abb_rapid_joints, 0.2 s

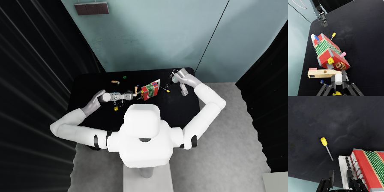R joints 89 47 -98 -75 -109 -58 -26, 534 -200 138, 20 30 -93, -68 73 9, 29. L joints -62 69 75 -118 -26 9 -29, 409 85 197, 38 -73 -57, -86 -6 -50, 15. Camera -193 4 1278, 48 0 -88, 0 -100 0
T_ROB_R: MoveAbsJ [89.1,47.2,-97.9,-74.7,-108.6,-57.7,-26.4], vmax, fine, tool0;
T_ROB_R: g_MoveTo 28.6;
T_ROB_L: MoveAbsJ [-62.2,68.8,75.4,-117.7,-25.5,9.0,-29.1], vmax, fine, tool0;
T_ROB_L: g_MoveTo 15.3;

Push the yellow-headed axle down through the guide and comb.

T_ROB_R: MoveAbsJ [90.7,44.3,-104.9,-69.2,-112.9,-52.9,-32.7], vmax, fine, tool0;
T_ROB_R: g_MoveTo 29.8;
T_ROB_L: MoveAbsJ [-59.1,70.3,76.4,-116.7,-27.7,6.5,-26.7], vmax, fine, tool0;
T_ROB_L: g_MoveTo 0.0;
